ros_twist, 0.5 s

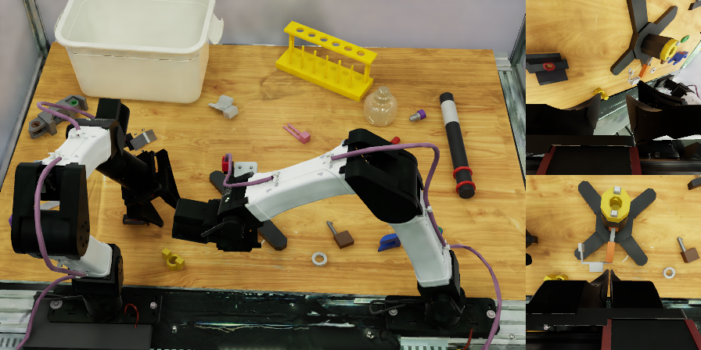R 136 66 64, 71 -1 -70, 1 -100 1, 0. L 169 201 94, 17 -53 -83, 13 -83 55, 51. Camera -668 0 1199, 64 2 -77, 3 -100 0

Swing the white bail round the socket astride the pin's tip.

right_twist: {linear: {x: 0.000, y: 0.000, z: 0.000}, angular: {x: 0.00, y: 0.00, z: 0.00}}
right_gripper: {position: 0.000}
left_twist: {linear: {x: 0.000, y: 0.000, z: 0.000}, angular: {x: 0.00, y: 0.00, z: 0.00}}
left_gripper: {position: 0.051}
